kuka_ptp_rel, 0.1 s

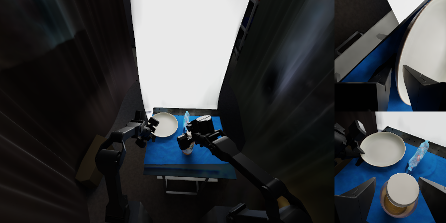R joints 30 79 59 -20 -1 -1, 349 -49 194, 66 39 -65, 51 -86 0, 59. L joints -5 113 68 -17 17 -63, 443 160 28, 43 -34 -84, 68 -49 54, 15. Camera -83 32 840, 66 4 -75, 5 -100 -1

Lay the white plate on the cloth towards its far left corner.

R: GRIP(57.3)
L: GRIP(17.7)
